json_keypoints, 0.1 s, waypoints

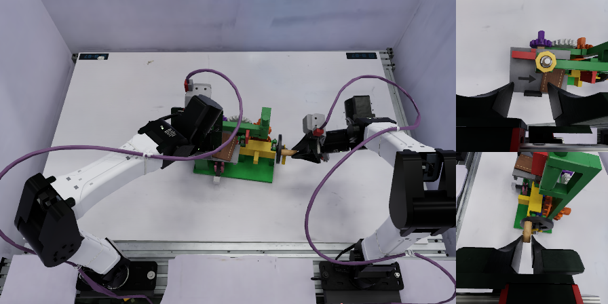R 305 -158 116, 9 92 -38, 99 -5 10, 16. L 321 93 177, 71 -7 -70, -9 -100 1, 72. Camera -155 3 955, 48 2 -88, 0 -100 -2
{"right": {"points": [294.8, -268.6, 161.7, 287.4, -157.4, 113.8, 323.3, -159.3, 117.5]}, "left": {"points": [235.4, 101.5, 261.1, 316.3, 47.2, 177.4, 324.8, 138.6, 176.6]}}

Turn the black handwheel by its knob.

{"right": {"points": [290.7, -265.7, 155.8, 291.4, -155.8, 106.7, 311.3, -156.9, 108.6]}, "left": {"points": [235.4, 101.8, 260.6, 316.1, 47.3, 176.6, 324.6, 139.1, 175.9]}}
